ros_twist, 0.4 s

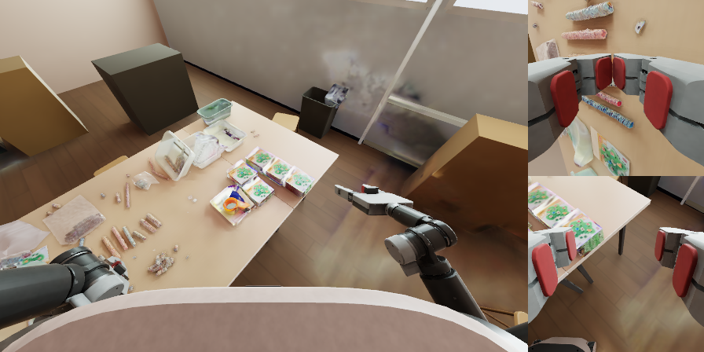R 536 -398 326, 74 1 -67, 1 -100 -1, 105. L 280 705 56, 47 53 -71, -49 -52 -70, 12. Base. Camera 80 -1 1007, 61 0 -79, 0 -100 0

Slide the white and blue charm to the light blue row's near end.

right_twist: {linear: {x: 0.000, y: 0.000, z: 0.000}, angular: {x: 0.00, y: 0.00, z: 0.00}}
right_gripper: {position: 0.105}
left_twist: {linear: {x: 0.014, y: -0.009, z: -0.010}, angular: {x: 0.00, y: 0.00, z: 0.11}}
left_gripper: {position: 0.012}
cmd_vel: {linear: {x: 0.000, y: 0.000}, angular: {z: 0.000}}
